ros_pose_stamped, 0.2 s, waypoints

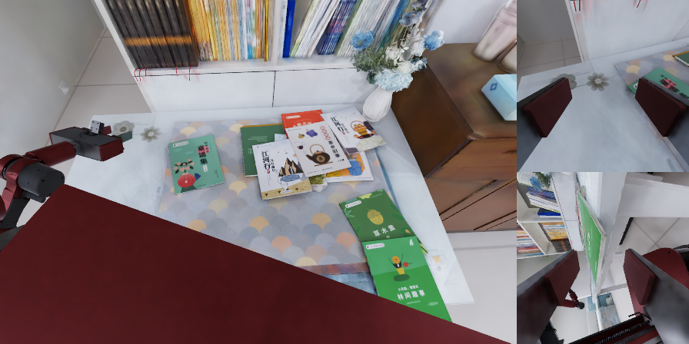R 230 -438 11, 59 75 -28, -18 -22 -96, 49. L 433 602 143, 85 3 -53, 4 -100 1, 69. Base. Head 19 57. Camera 91 18 725, 51 18 -84, 33 -94 0
right_pose: {position: {x: 0.2305, y: -0.4384, z: 0.0112}, orientation: {x: -0.756, y: 0.264, z: -0.195, w: 0.566}}
right_gripper: {position: 0.0490}
left_pose: {position: {x: 0.4327, y: 0.6018, z: 0.1430}, orientation: {x: -0.875, y: -0.020, z: -0.484, w: 0.007}}
left_gripper: {position: 0.0689}
base: {forward: 0.0000, left: 0.0000, turn_left: 0.000}
head: {pan: 0.329, tilt: 1.000}

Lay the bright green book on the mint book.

right_pose: {position: {x: 0.2327, y: -0.4356, z: 0.0126}, orientation: {x: -0.758, y: 0.264, z: -0.195, w: 0.563}}
right_gripper: {position: 0.0477}
left_pose: {position: {x: 0.4297, y: 0.6069, z: 0.1432}, orientation: {x: -0.875, y: -0.020, z: -0.484, w: 0.007}}
left_gripper: {position: 0.0697}
head: {pan: 0.328, tilt: 0.997}
